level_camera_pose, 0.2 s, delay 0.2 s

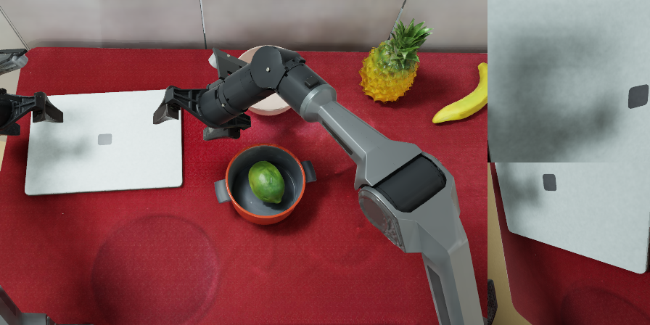R -102 810 388, -68 73 -4, 73 68 3, 99. L -390 882 427, 41 90 18, 91 -42 4, 100. Camera 961, 0 93 37, 100 0 0
R475702347432573496573568503099 L403720357541590518591458504100

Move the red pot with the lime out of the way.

R472702348430571497571570506099 L402722358543589518590456504100
